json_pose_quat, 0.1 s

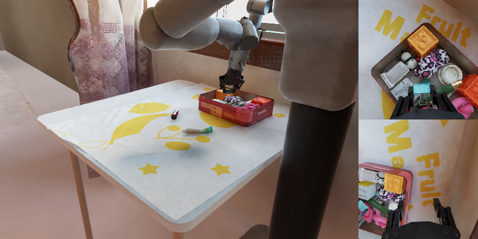R 468 -310 142, 10 26 -96, 20 -95 -23, 56. L 375 -140 95, 44 -34 -83, -62 -79 -1, 30. Camera -225 623 384, 70 -60 -40, -65 -76 0
{"right": {"position": [0.468, -0.310, 0.142], "rotation": [0.125, -0.986, -0.092, -0.063], "gripper": 0.056}, "left": {"position": [0.375, -0.140, 0.095], "rotation": [0.092, 0.903, -0.315, 0.277], "gripper": 0.030}}

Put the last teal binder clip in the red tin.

{"left": {"position": [0.373, -0.150, 0.094], "rotation": [0.095, 0.902, -0.309, 0.285], "gripper": 0.019}}
